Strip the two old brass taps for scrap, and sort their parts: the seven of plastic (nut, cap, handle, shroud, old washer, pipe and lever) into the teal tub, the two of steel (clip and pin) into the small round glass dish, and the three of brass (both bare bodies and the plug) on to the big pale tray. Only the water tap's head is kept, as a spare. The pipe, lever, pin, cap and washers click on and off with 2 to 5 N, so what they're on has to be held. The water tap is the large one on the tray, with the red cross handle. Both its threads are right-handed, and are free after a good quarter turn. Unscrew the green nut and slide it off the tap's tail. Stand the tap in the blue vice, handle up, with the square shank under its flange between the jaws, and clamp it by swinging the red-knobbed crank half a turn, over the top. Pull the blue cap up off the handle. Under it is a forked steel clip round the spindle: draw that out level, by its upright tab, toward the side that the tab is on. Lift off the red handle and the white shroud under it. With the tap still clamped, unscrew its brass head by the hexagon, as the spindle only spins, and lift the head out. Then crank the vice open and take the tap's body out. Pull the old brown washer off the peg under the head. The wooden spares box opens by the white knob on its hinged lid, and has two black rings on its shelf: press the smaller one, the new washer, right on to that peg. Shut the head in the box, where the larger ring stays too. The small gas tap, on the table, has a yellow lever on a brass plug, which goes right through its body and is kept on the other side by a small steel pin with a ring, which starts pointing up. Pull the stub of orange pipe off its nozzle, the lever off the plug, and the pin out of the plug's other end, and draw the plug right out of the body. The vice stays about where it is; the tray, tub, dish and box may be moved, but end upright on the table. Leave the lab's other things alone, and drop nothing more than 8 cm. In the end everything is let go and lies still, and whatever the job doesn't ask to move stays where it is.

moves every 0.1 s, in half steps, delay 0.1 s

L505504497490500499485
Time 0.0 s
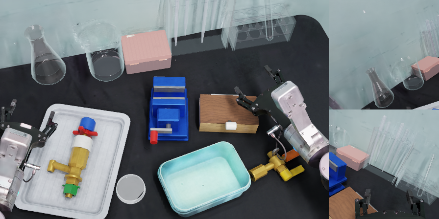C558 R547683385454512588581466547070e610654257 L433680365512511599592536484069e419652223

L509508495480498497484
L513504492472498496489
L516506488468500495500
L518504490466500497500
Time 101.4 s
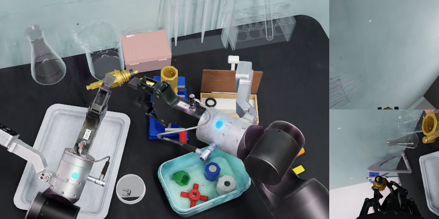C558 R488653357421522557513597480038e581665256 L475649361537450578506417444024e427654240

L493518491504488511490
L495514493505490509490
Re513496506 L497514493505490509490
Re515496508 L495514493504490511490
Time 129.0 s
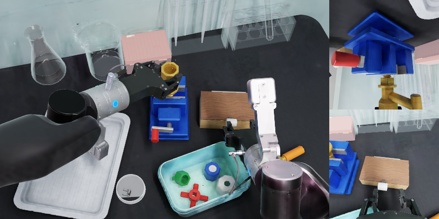C558 R543689361489562578599500514041e599661249 L503669381566538564430500572035e427600282

R576480493491466495500 L499460506
R578482493491466495500 L499476506
R576482495491466493500 L499488504
R574482495491466493500 L501488504
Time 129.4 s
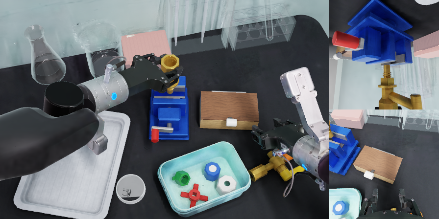C558 R555686358471568567592500540041e620648250 L503666381566538565430500572035e426597282

R563482495491466491500 L499488506
R557484498493466491500e569398524 L499488506
R536488503497480493500e540434518 L499490504
R532490503495480491500 L499492504
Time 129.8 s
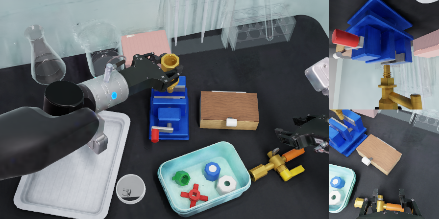C558 R564683357460572557582500558041e633633253 L503665381566537565430500572035e426597282

R515488494493468493500 L502496502
R521480505496466489500
R515480506494466489500
R507478507493466491500
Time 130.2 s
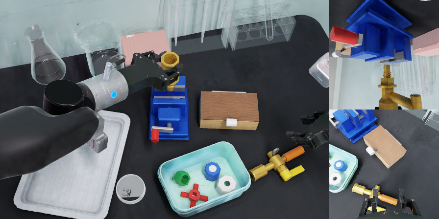C558 R567682355453579540564500577041e636623259 L503664381566537565430500572035e425597282

R505474509495466491500
R503480508499480496500
R501480508499480496500
R500486500495470493500
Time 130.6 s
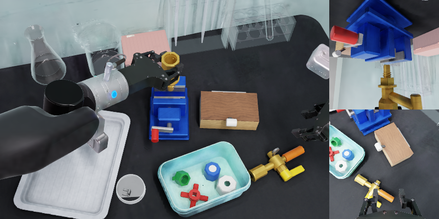C558 R568679354450582527548500588041e635620266 L504664381566537565430500572035e426597282

R499482506497472493500
R497482508499476496500
R497488506498486498500
R497492506
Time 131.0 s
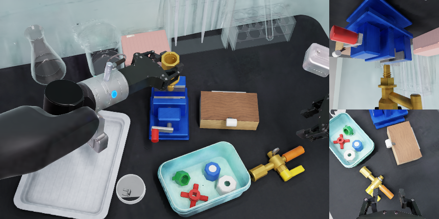C558 R568677355450585517532501595041e633619271 L504664381566537565430500572035e426597282

R497496504
hold
hold
hold
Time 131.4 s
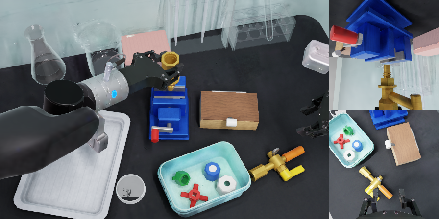C558 R568677355450585517532501595041e633619272 L504664381566537565430500572035e425597281

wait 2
L499498494493498493490
L497496490488496486490
L495494481481494479490
L493496477476492474490
L494494475474492470490
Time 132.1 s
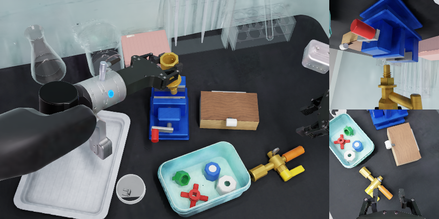C558 R568677355450585517532501595041e633619272 L503663379568535564428515568035e423598280

L496494475474492470490
L496494473474492472490
L496492473474492472490
L498494473474492470490
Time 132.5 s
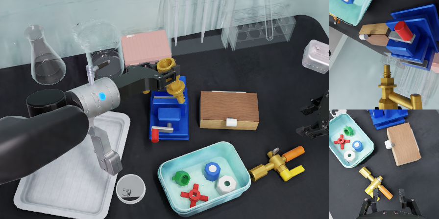C558 R568677355450585517532501595041e633619272 L502661375571532563430542558035e418600276

L500496474474490470490
L508502471476488472490
L513506470476486474490
L523512467476482474490
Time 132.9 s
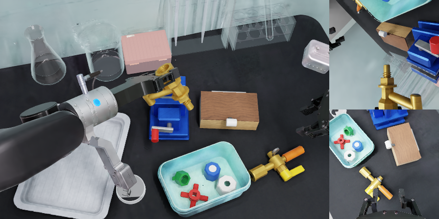C558 R568677355450585517532501595041e633619272 L502661371571529564436565542035e415603273

L527514468477480474490
L536520465477480476490
L537526467479478479490
L541526466479478479490
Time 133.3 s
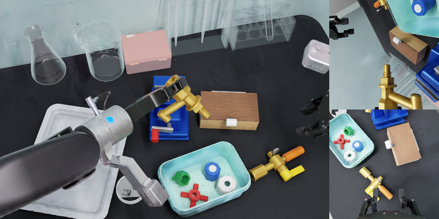C558 R568677355450585517532501595041e633619272 L507665366563528572444581517035e414609271

L548526463477478476490
L548524463479478477490
L548524463479478477490
L548524463479478477490
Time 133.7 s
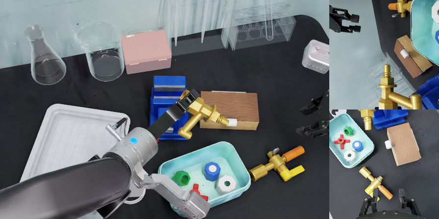C558 R568677355450585517532501595041e633619272 L514670360553531579457590493035e417617271

L548524463479478477490
L544524464479480477490
L541524466479480477490
L531526466481480475490e528562478
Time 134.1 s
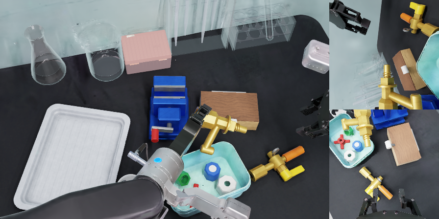C558 R568677355450585517532501595041e633619272 L520676355543536583474593473035e423627270

L525526465482480471490e525566469
L513530466482478469490
L509528469484480469490
L503530468484482469490
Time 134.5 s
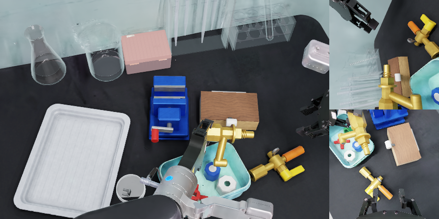C558 R568677355450585517532501595041e633619272 L521681350537539584495592460035e426637265

L496530469486480470490
L494528471486480470490
L496530469485480467490
L500524474487482466490
